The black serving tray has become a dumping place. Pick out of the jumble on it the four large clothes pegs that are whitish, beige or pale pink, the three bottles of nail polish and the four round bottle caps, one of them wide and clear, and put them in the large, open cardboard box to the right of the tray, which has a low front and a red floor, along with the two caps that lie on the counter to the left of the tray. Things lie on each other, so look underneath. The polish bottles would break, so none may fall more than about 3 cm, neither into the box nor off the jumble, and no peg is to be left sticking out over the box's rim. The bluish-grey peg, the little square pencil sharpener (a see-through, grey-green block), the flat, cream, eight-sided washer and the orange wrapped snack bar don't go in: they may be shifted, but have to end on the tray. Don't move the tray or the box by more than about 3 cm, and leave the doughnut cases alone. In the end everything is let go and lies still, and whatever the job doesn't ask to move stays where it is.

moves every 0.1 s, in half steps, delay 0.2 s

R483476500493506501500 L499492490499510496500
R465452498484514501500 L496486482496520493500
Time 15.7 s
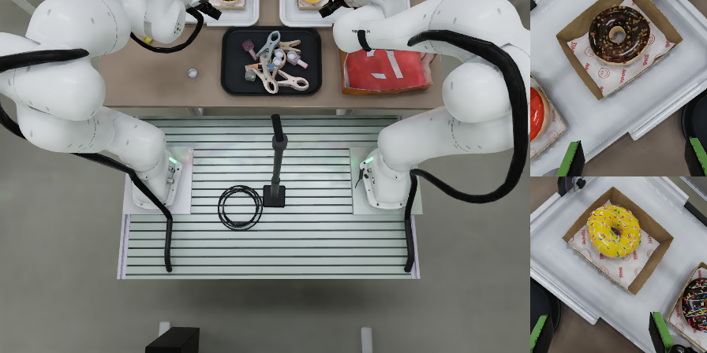C578 R553747447480585549577483561087e605641322 L451752446520586547583511445088e399643324

R455432497479516501500 L493480473493522490500
R476458498486510500500 L495486483496514493500
R475472494489512500500 L496482479496520490500
R459470484484516501500 L495478469496530484500
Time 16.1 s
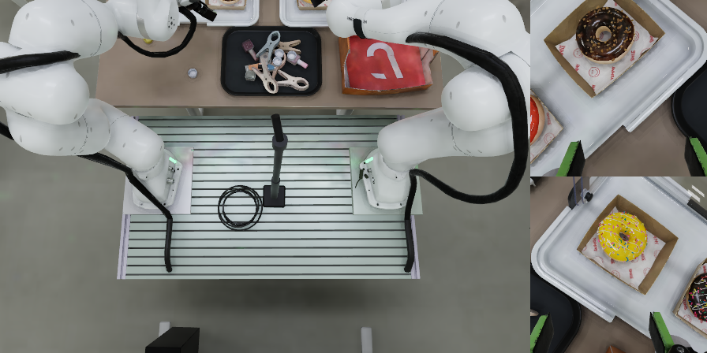C578 R546737446483590541583491556087e604641320 L450749443529586541575506435088e390644321

R440462472482518498500 L492470463496532482500
R444470468482518498500 L492476469499526484500
R447486468483518500500 L497484477499522487500
R445484467483518500500 L497482477500522486500
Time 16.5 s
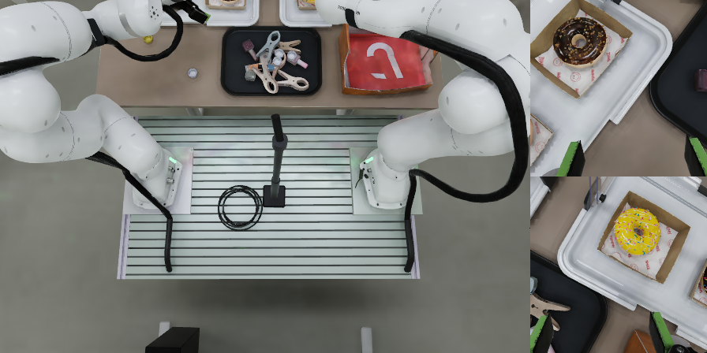C578 R536731441487594532589497545087e602641320 L448745436545583532561498420088e378647317

R445482464483516497500 L493478476500524486500
R442486461483516497500 L495478474500524486500
R441486463486518497500 L496480476502522484500
R444486463484518496500 L497480477503520483500
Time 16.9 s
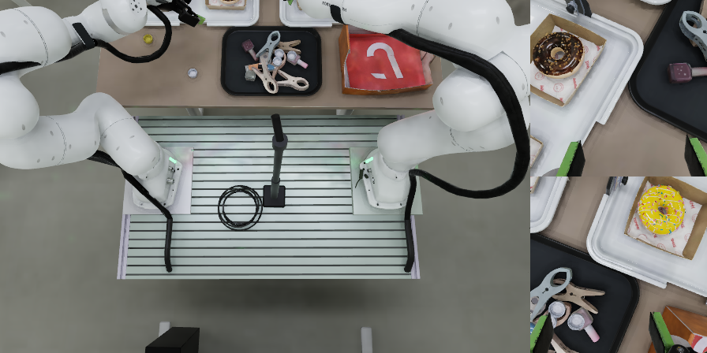C578 R524728433491597521594501534087e599641323 L447741431557579523546493411088e368651314

R442486461484518496500 L495480474503520483500
R445486464484518496500 L493480476504522484500
R445486464484518496500 L495478477506520483500
R444486463486516494500 L495480477504520482500
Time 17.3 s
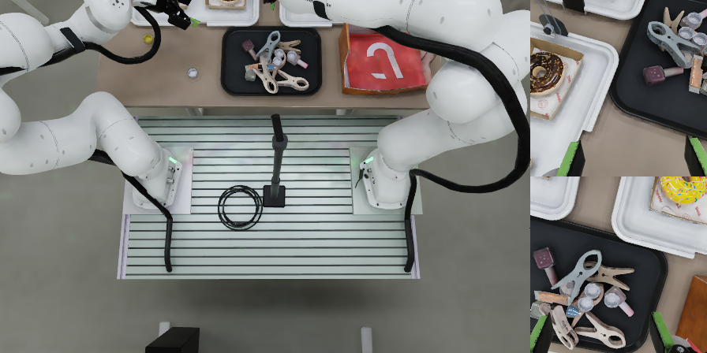C578 R512726424495599511598502520087e596642329 L446737426569571516531491405088e359657311

R466490480492508497500 L497488486503512489500
R473492484494508497500 L496486484504512487500
R475492483492512497500 L497480480506516486500
R464490474490510496500 L493478476504518482500
